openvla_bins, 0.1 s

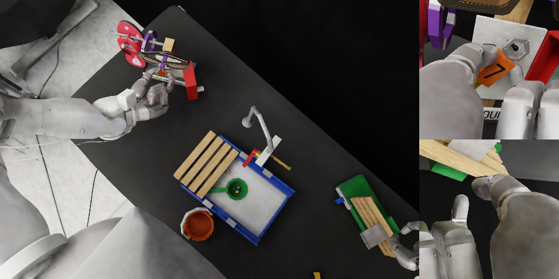R 468 232 771, -12 -4 99, -89 44 -9, 14, tips -39 -87 192, -35 -106 191, -19 -80 96, 0 -82 92, 20 -87 81. L -137 -204 940, 38 -92 -2, 83 33 44, 20, tips -41 86 194, -40 114 195, -17 78 100, 1 80 93, 21 83 84. Camera 998, 0 -21 -98

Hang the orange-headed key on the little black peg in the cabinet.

128 128 128 128 128 128 46 128 128 128 128 128 128 128 128 128 128 128 128 128 128 128 129 127 129 128 128 128 0 128 128 128 128 128 128 128 128 128 128 128 128 128 128 128
